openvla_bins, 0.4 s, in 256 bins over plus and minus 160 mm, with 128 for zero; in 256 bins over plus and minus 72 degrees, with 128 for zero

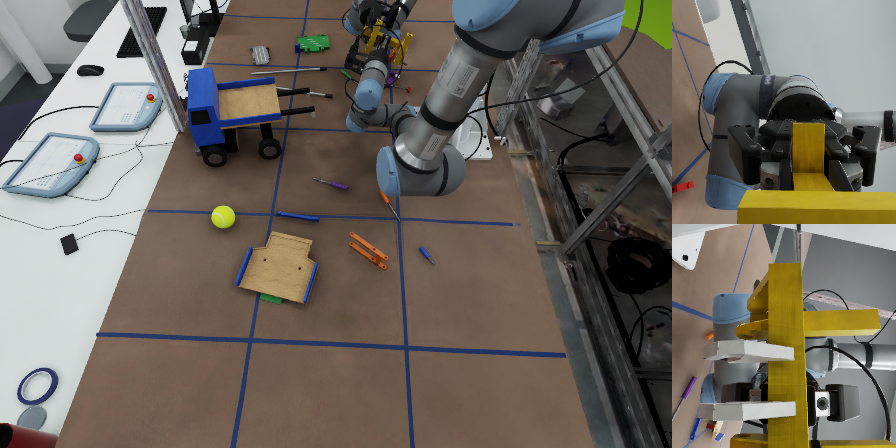R 123 -616 1303, 3 86 -51, 27 -50 -82, 28. L 161 -616 1319, 23 -80 56, 26 -50 -82, 21. Camera 998, 0 -57 -82

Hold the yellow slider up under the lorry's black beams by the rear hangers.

128 124 130 128 128 128 120 128 128 128 128 128 128 0
